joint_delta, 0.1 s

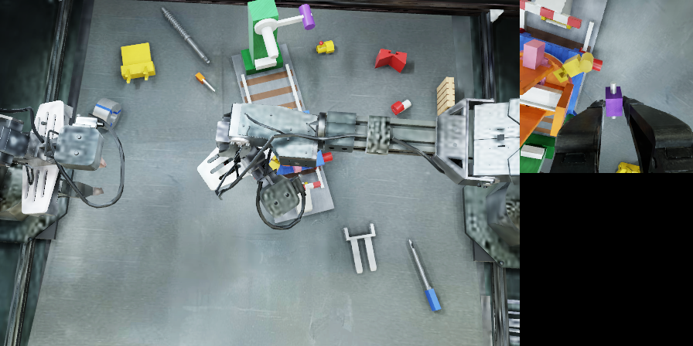R joints -4 31 -26 0 84 -131, 40 40 121, 0 -1 -100, -61 79 -1, 15. L joints -8 -47 42 4 65 -10, -17 253 218, -2 -48 -88, 100 0 -2, 33. Camera -184 7 948, 25 1 -97, 5 -100 1

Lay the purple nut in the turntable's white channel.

R467432548501514554485 L500500500500500500501
